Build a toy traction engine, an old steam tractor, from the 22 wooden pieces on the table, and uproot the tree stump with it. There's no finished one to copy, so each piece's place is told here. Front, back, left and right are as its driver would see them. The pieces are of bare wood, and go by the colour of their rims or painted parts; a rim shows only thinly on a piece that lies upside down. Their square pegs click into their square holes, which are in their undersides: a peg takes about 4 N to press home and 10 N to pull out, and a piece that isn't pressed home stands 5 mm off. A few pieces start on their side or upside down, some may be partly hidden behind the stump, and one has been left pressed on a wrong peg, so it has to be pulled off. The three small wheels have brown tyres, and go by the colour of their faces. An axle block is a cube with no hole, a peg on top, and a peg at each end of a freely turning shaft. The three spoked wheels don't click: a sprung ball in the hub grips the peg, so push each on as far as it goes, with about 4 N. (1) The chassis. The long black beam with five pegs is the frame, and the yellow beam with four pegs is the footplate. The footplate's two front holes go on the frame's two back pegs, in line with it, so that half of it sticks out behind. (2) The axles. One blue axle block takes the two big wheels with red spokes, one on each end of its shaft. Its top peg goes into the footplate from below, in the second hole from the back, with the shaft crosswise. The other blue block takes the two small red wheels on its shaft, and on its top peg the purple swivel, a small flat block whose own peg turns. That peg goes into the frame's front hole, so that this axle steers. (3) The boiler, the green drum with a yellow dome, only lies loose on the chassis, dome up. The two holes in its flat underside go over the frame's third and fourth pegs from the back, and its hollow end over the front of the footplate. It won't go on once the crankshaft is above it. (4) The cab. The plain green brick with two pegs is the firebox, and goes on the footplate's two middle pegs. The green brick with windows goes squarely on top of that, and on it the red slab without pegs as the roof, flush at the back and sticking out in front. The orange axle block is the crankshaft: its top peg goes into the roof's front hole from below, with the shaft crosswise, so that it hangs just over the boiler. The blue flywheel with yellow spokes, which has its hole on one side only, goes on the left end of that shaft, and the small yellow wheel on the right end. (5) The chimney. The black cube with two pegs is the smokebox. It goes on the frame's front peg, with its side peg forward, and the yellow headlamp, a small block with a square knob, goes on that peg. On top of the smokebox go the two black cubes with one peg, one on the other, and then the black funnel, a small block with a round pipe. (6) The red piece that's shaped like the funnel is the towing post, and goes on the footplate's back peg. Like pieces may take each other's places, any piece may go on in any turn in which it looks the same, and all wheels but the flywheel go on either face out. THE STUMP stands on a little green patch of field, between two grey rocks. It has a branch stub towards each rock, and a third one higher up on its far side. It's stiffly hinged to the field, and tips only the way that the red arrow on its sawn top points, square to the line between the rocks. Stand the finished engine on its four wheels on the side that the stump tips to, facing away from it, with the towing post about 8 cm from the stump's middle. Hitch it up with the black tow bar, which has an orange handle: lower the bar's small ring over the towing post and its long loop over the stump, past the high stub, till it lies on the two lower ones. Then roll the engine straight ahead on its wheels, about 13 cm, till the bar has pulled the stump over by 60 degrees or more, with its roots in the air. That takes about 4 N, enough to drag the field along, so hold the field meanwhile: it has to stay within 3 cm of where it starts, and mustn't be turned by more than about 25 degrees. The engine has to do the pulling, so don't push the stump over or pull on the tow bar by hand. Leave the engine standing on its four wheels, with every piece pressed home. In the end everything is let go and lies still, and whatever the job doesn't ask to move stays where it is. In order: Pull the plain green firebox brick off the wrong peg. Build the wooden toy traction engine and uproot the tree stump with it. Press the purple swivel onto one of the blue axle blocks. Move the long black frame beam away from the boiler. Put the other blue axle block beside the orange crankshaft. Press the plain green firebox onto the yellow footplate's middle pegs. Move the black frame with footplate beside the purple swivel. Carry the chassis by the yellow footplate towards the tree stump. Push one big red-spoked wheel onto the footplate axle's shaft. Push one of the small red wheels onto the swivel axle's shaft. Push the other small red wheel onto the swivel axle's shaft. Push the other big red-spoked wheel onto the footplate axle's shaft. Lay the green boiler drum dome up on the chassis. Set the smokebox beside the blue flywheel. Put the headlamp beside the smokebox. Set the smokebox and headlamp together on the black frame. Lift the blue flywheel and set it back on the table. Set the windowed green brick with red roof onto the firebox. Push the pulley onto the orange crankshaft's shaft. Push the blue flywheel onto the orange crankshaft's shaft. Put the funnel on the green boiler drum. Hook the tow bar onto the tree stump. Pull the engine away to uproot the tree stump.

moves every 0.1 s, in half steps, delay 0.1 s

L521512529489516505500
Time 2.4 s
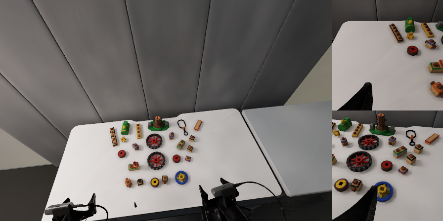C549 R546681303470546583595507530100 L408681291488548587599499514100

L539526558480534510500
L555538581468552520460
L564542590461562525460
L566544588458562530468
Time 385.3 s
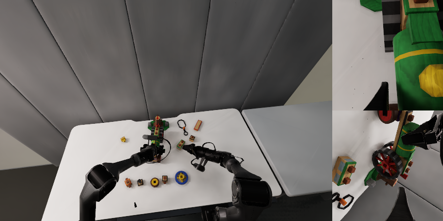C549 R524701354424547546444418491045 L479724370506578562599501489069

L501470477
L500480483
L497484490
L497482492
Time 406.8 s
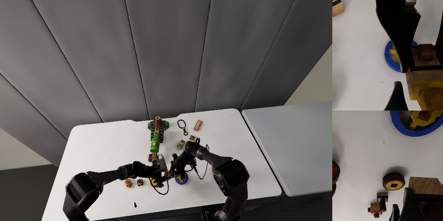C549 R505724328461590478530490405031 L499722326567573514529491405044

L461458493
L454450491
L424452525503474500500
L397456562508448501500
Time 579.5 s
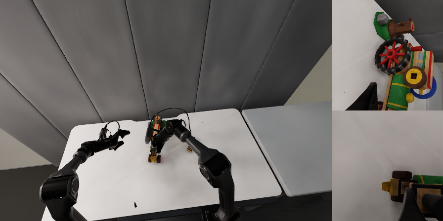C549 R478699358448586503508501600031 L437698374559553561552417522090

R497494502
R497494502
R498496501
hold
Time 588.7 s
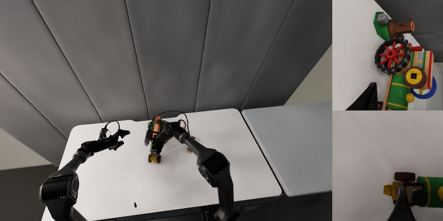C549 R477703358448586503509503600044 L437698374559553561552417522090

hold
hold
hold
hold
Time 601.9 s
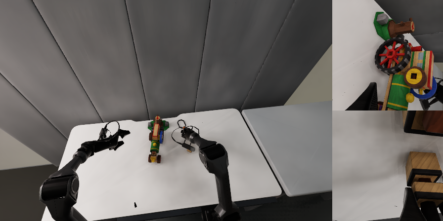C549 R542736395523588542412501547030 L437698374559553561552417522090

R500506500
R500504500
hold
hold
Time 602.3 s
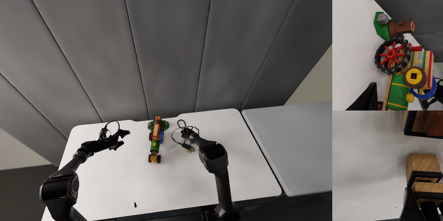C549 R542737395523588542412501547031 L437698374559553561552417522090

hold
R500508497
R501518494497500500490
R501524492
R502530489496500498490
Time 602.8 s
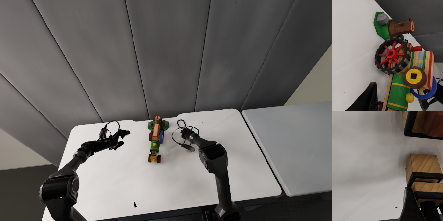C549 R542737395523587542412501547031 L437698374559553561552417522090

R502530489
R502526489494500499490
R502524489493500497490
R502522489493500497490
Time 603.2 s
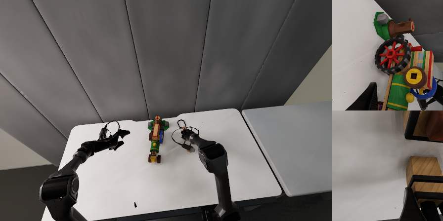C549 R542738395523587543412500547031 L437698374559553561552417522090

R501522487494500499490
R500520490
R500520490
R502520489494500499490
R502520489494500499490
R500518490
R500518490
R500516490
R500516490
R501516492
R501516492
R500516490
R500516490
R501516492
R501516492
R500516490
R500516490
R500488497499500498490
R500460503502500499490
R500460503
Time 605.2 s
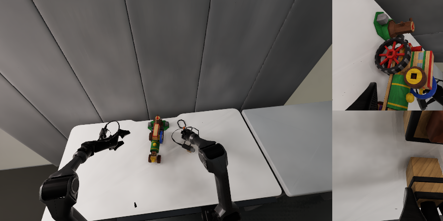C549 R542738395524587543412501547031 L437698374559553561552417522090

R500460503
R497450500
R496442498
R492410481507502500490
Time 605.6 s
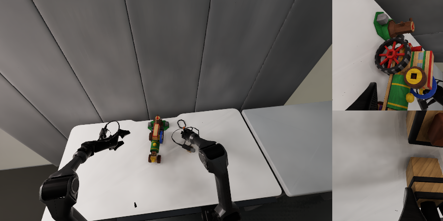C549 R542738393524588541412502547031 L437698374559553561552417522090

R487382465508504501490
R479386439507506503490
R475402420505510504490
R477442430504508502490
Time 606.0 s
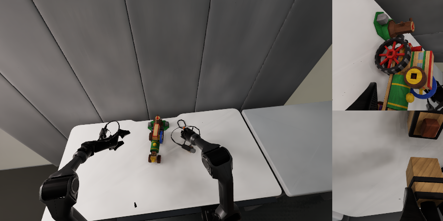C549 R541727386525588540412503548031 L437698374559553561552417522090

R482472451505508504490
R488482479505504504490
R492478496507502503490
R491476509510500503490
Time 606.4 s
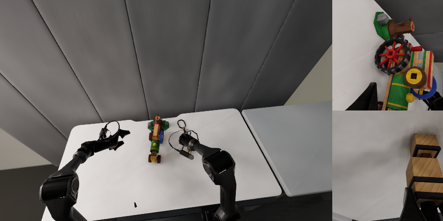C549 R538727376526589536414504552031 L437698374559553561552417522090

R488484511510500503490
R489482513510500503490
R489478513510498503490
R491476511508498501490
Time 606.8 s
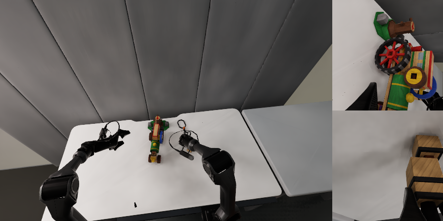C549 R539727376527589537415504553031 L437698374559553561552417522090

R490478510508498501490
R490478510507498503490
R490476510507498503490
R493478510507498503490
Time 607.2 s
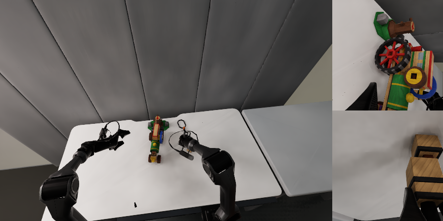C549 R539727376527589537415504552031 L437698374559553561552417522090

R494480509507498503490
R496482508
R497484507
R498492504
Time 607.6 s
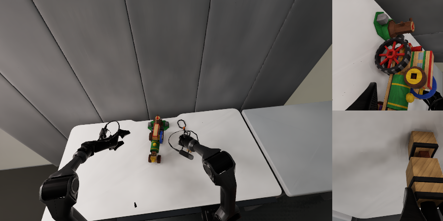C549 R538726376526588540414502552031 L437698374559553561552417522090

R500496503
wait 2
R498500501
R496502501503500500490
R494504499
R494506499
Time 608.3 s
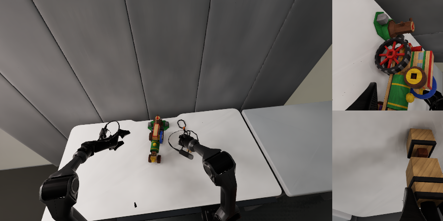C549 R537725377526588541414501552031 L437698374559553561552417522090

R497510495
R500514493
R500516493
R501518492
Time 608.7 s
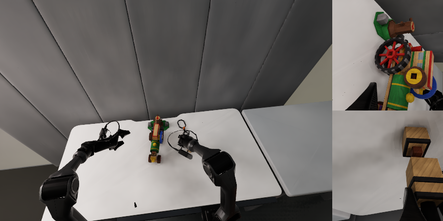C549 R536725378525587543414499552031 L437698374559553561552417522090

R503518490
R503518490
R505518489
R505518489
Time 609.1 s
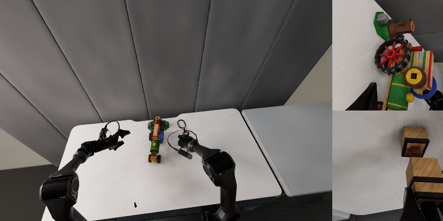C549 R536725378525587543414499552031 L437698374559553561552417522090

R505518489
R504514492
R501510494
R500506497
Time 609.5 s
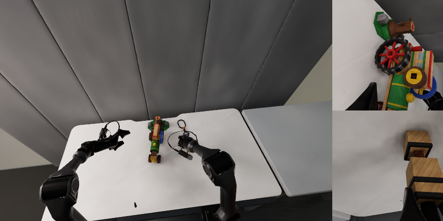C549 R536726377525587542414500552031 L437698374559553561552417522090

R502504499
hold
hold
hold
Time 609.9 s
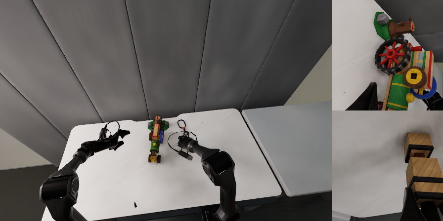C549 R536727376526587542414501551031 L437698374559553561552417522090

hold
hold
R500500500
R500502500
hold
R500504500
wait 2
R500502500
hold
R500502500
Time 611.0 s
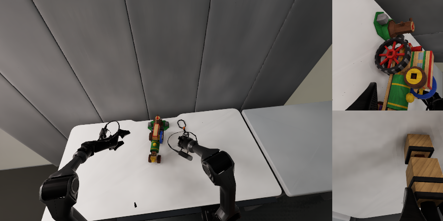C549 R536727376525587541414501551031 L437698374559553561552417522090

hold
R500502500
R500504500
hold
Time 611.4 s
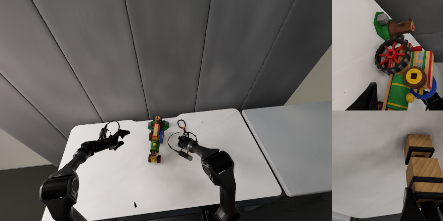C549 R536728376526587541414501551031 L437698374559553561552417522090

hold
R500502500
R500504500
R500506500
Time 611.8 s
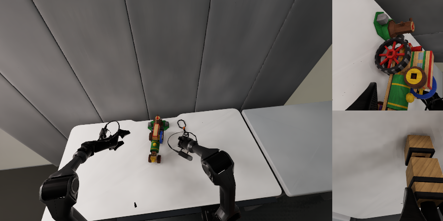C549 R536728376526587541414501551031 L437698374559553561552417522090

R500504500
hold
hold
hold
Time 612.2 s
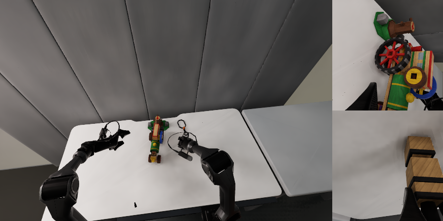C549 R536729376526587541414501551031 L437698374559553561552417522090

R500506497
R499512496498502501490
R503520493
R503526490497502500490
R503524490
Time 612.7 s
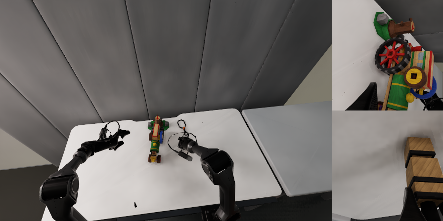C549 R537729376525587542415500552031 L437698374559553561552417522090

R501522492
R501520492
R501518492
R501516492
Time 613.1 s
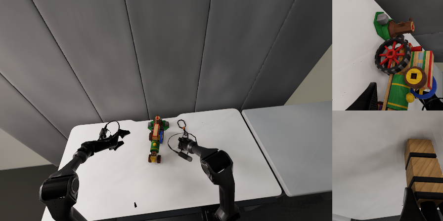C549 R537730376526587542415500552031 L437698374559553561552417522090

R501514492
R501514492
R501514492
R503514493
R503512493
R503512493
R501512494
R501512494
R500512493
R503512493
R503512493
R503512493
R500512493
R500484497
R501456502502502499490
R494404499507518510490
R488352497515536521490
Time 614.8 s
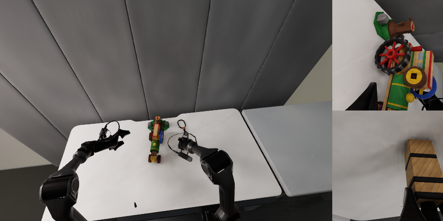C549 R537730375526588541415501553031 L437698374559553561552417522090

R472310495523558540490
R461298493527574552490
R456318487525588563490
R453336479523596570490
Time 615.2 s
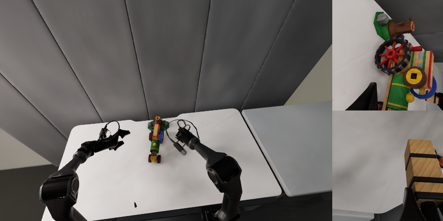C549 R532706375522588541438480576031 L437698374559553561552417522090

R452362478523596577490
R452378478524594581490
R450392479523594584490
R447398481521592588490
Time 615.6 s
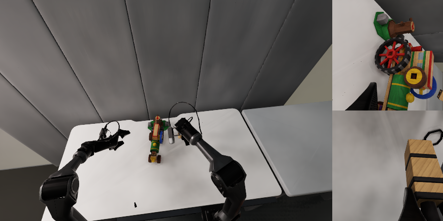C549 R524689372511590541497459591031 L437698374559553561552417522090

R446406482516594587490
R444410481509592589490
R444416481503594586490
R444422481497594588490
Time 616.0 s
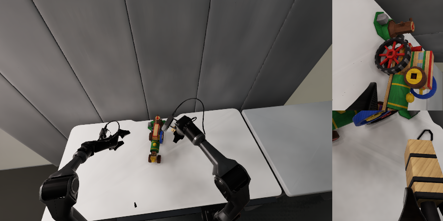C549 R515681370495589545560467573031 L437698374559553561552417522090

R443428479490594586490
R445432478486592584490
R443436479479592581490
R442440477474592580490
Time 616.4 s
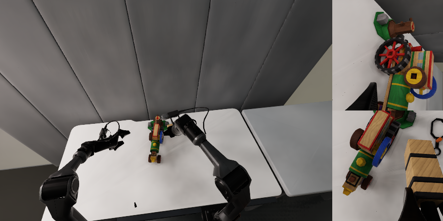C549 R506677368483588543596505529031 L437698374559553561552417522090

R442446477467592578490
R442458477462590574490
R442470477454588570490
R440478479449588566490
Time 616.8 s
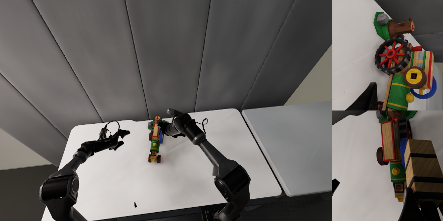C549 R498674365471588538587541471031 L437698374559553561552417522090

R439488480443586561490
R438494483437586557490
R440510484432584549490
R441524483425584543490
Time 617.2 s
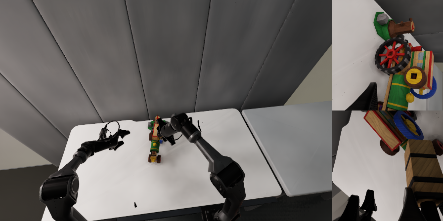C549 R489679362462589524544541420031 L437698374559553561552417522090

R445560485428578537490
R447588488432572532490
R461576493456546521490
R470550496480524514490
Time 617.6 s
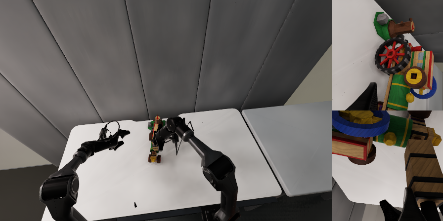C549 R480694358455589505500506400031 L437698374559553561552417522090

R484506502497508510490
R488478504506504508490
R492474503505500507490
R494474502505500507490
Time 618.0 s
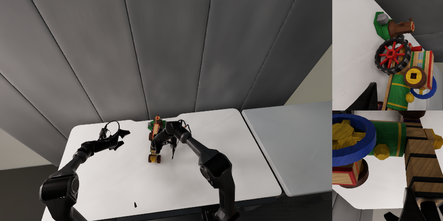C549 R478701358453588503492499400031 L437698374559553561552417522090

R496474501505500504490
R496474501503500505490
R496476501503500505490
R497478500505498504490
R498480501
R498484501
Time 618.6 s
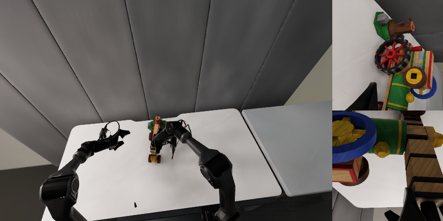C549 R478700358452588504492500400031 L437698374559553561552417522090

R498490501
R498494501
R498496501
hold
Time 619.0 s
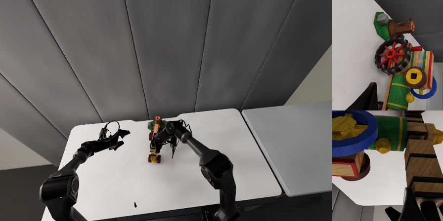C549 R478699359451587505491501400031 L437698374559553561552417522090

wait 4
R499502498500502503490
R498504497
R496508498
R499514498
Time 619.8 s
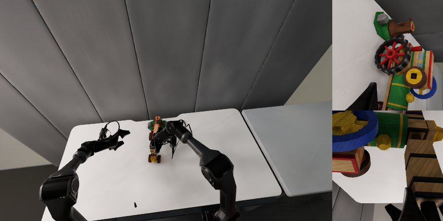C549 R477698359450586505492501400031 L437698374559553561552417522090

R498516497
R499518498
R499516498
R499514498
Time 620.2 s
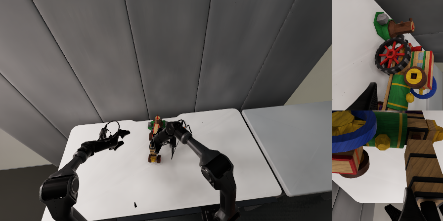C549 R477699358450586505491501400031 L437698374559553561552417522090

R502514499
R502512499
R502512499
R502512499
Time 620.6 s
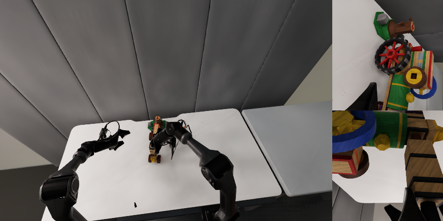C549 R477699358450586505491501400031 L437698374559553561552417522090

R502510499
R500506500
R500504500
hold
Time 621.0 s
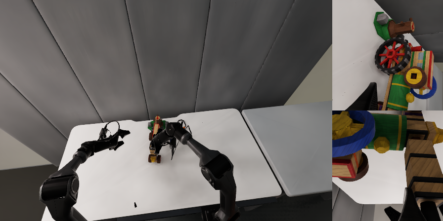C549 R477700358450586505491501400031 L437698374559553561552417522090

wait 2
R500504500
R500504500
R500506500499500498490
R500506500
R500506500
R500508500
R501506502
R501506502
R501508502
R501508502
R501506502
R501504502
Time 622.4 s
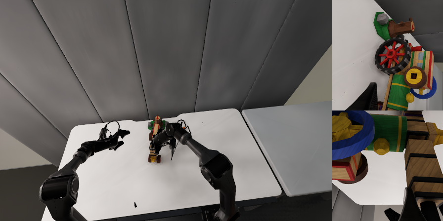C549 R477701358450587505491501400031 L437698374559553561552417522090

hold
R501504502499498498490
hold
R500504500
R500500500
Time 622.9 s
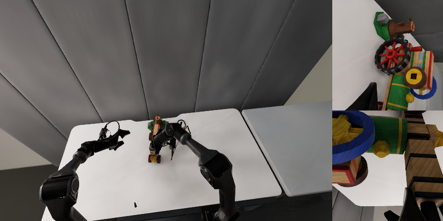C549 R477702358451587505491500400031 L437698374559553561552417522090

R500500500
R500502500
hold
hold
hold
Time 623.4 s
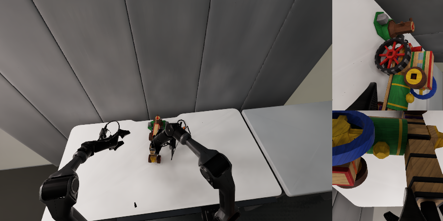C549 R477702358451587504492500400031 L437698374559553561552417522090

hold
R502508499
R505518497498500497490
R507526495
R509532491495500496490
R509530491495500496490
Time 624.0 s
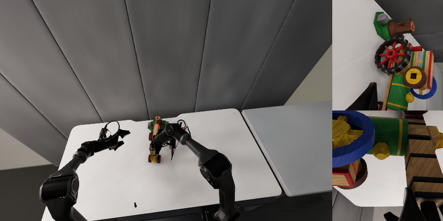C549 R477703358451587505492501400031 L437698374559553561552417522090

R509524491497498495490
R506522491495498493490
R506522491494498495490
R509522491495500496490
R510522493497500495490
R507520493497498495490
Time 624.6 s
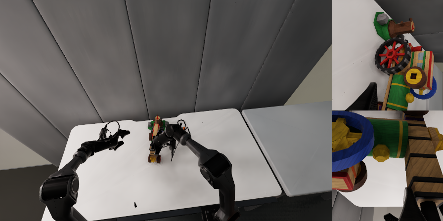C549 R477704358450587505491501400031 L437698374559553561552417522090

R507520493495498496490
R507520493495498496490
R505518494497498495490
R504518492497498495490
R505518494497500495490
R505518494
R505518494495500496490
R505518494495500496490
R507518493495500496490
R505518494495500496490
R505516494
R505516494
R504516495
R504516495
R502502499499500498490
R497490502501502502490
R497492502
R497492502
R498494501
R498494501
R498494501
R498494501
R498494501
R498494501
R498494501
R498494501
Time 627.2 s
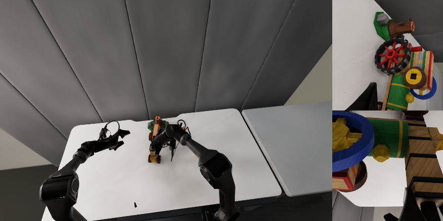C549 R477704358450587505491501400031 L437698374559553561552417522090

R500494503
R500494503
R500496503
R500496503503500500515
R500496503503500500515
R498496501503500500513
